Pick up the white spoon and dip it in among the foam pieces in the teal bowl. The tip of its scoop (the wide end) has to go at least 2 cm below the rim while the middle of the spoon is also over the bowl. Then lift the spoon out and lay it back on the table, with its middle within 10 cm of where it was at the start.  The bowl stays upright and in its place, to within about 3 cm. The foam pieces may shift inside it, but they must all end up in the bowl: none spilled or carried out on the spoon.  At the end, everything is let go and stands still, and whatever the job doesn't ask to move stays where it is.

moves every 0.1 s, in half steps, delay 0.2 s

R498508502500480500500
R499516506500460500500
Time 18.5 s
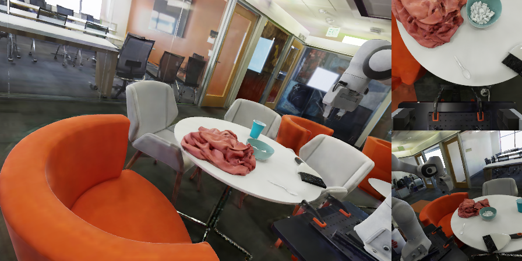C521 R648524452498600501586501551078e707440352

R498530512500436500494
R496536515500420500494
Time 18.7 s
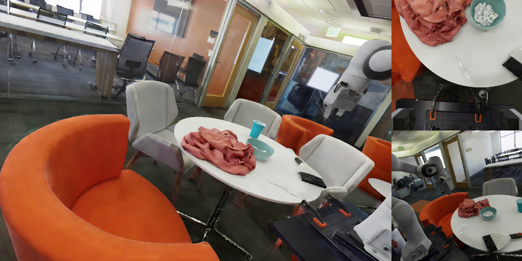C521 R648525452498600500578501563078e708439354

R494540515500414500500
R496540517500412500500
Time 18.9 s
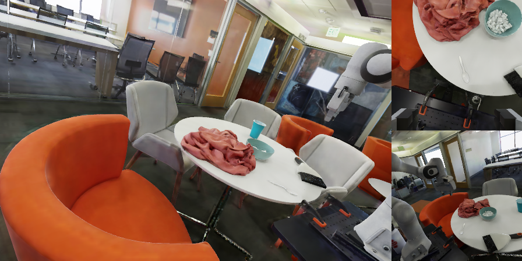C521 R647529454499600500555501584069e709438358

R496542517500410500495
R496544517500410500495
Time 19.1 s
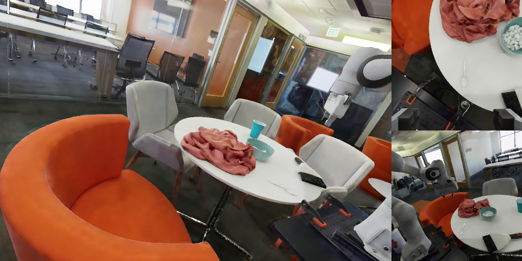C521 R647533455499600500524501597071e709437363

R494546517500412500494
R496546517500412500500
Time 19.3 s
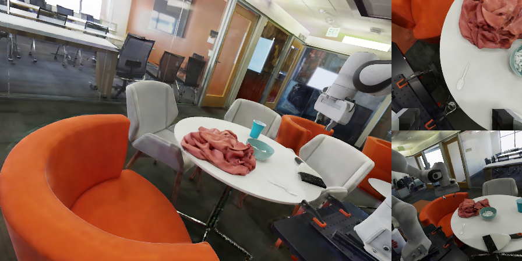C521 R646537456500600499489501599062e709436368

R496548517500412500500
R496548517500410502500
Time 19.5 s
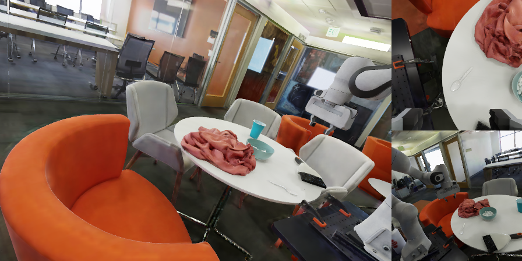C521 R646542458500600499456501590064e708435373

R494552517498410502494
R494554517500412500494
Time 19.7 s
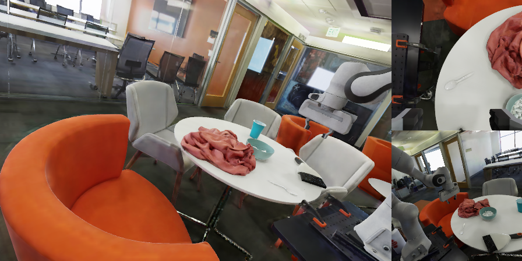C521 R645547459500600499428501570064e706435378

R494556517500412500500
R494558517500412500500
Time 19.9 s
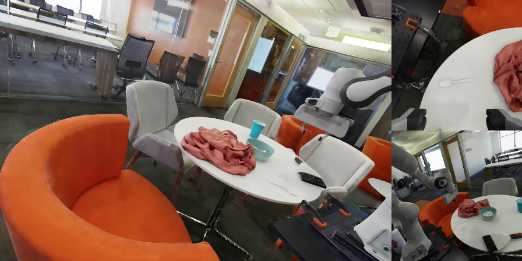C521 R645551460500600499413501549056e704434382

R497564519500412502495
R495568519500412502495
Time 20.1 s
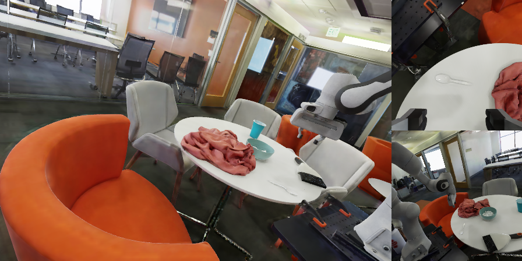C521 R645558462501600499400501508056e698434389

R494578517500410502494
R494584517500408500500
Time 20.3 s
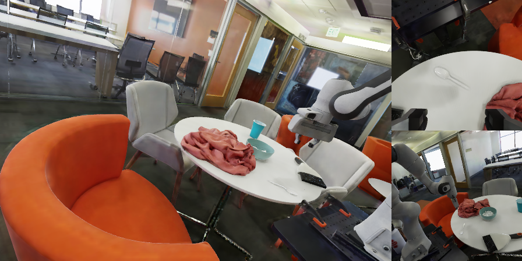C521 R644565463501600500403501475047e691434394

R495606519500404502500e349542561
R495630519500396502500e409558621
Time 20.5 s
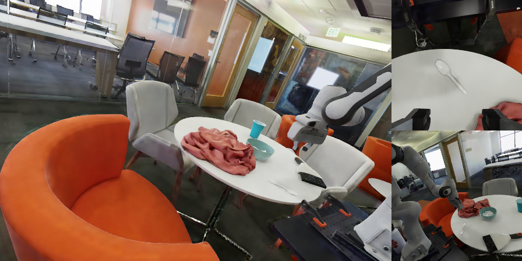C521 R644572465501600500413501450049e681436398

R496644517500406502493e450572655
R496658511498414502493e474588676
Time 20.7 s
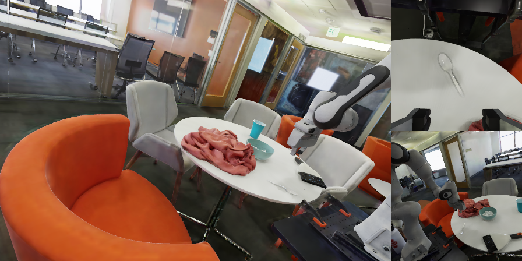C521 R643578466502600501425501433049e673438402

R488648502497434507500e484590664
R477628495495456509500e491586641
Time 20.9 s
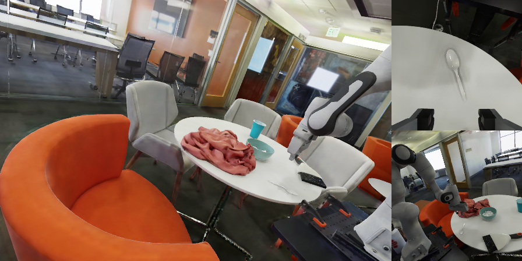C521 R646587468504600502440504420039e669443412

R481568497497484509500e501550577
R495508505
